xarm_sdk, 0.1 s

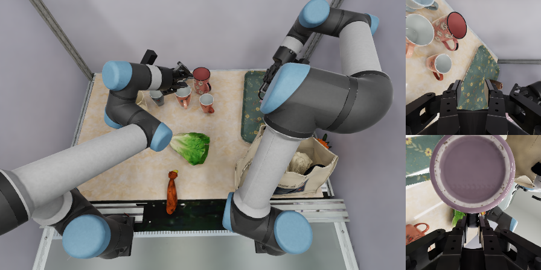R 518 -293 249, -63 52 -57, -69 -4 72, 15. L 511 11 309, 48 -59 -65, 29 -59 75, 34. Camera -7 -45 909, 44 0 -90, -2 -100 -1
right.set_servo_cartesian([517.7, -292.9, 249.2, 128.3, 22.8, -112.5])
right.set_gripper_position(147)
left.set_servo_cartesian([511.3, 11.5, 308.9, 130.8, -6.5, 33.8])
left.set_gripper_position(340)

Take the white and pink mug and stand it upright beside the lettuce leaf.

right.set_servo_cartesian([534.1, -245.0, 292.4, 113.2, 17.5, -125.9])
right.set_gripper_position(3)
left.set_servo_cartesian([493.2, -41.5, 349.6, 117.0, -5.1, 38.2])
left.set_gripper_position(345)
